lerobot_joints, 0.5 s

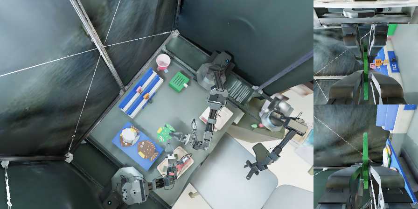R joints 26 42 -14 -86 100 -150, -24 58 199, 96 29 0, 0 1 -100, 7. L joints -42 9 45 95 85 -54, -36 95 199, 66 -75 -1, 0 2 -100, 6. Camera -40 195 1511, 14 -17 -97, -78 -62 -1
{"right_j1.pos": 26.4, "right_j2.pos": 41.7, "right_j3.pos": -13.9, "right_j4.pos": -85.8, "right_j5.pos": 99.5, "right_j6.pos": -150.3, "right_grip.pos": 11, "left_j1.pos": -41.6, "left_j2.pos": 9.3, "left_j3.pos": 45.0, "left_j4.pos": 94.9, "left_j5.pos": 84.6, "left_j6.pos": -53.6, "left_grip.pos": 11}

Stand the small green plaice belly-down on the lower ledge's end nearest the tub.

{"right_j1.pos": 26.4, "right_j2.pos": 41.7, "right_j3.pos": -13.9, "right_j4.pos": -85.0, "right_j5.pos": 99.2, "right_j6.pos": -150.3, "right_grip.pos": 0, "left_j1.pos": -41.9, "left_j2.pos": 8.9, "left_j3.pos": 44.7, "left_j4.pos": 95.3, "left_j5.pos": 84.8, "left_j6.pos": -53.3, "left_grip.pos": 35}
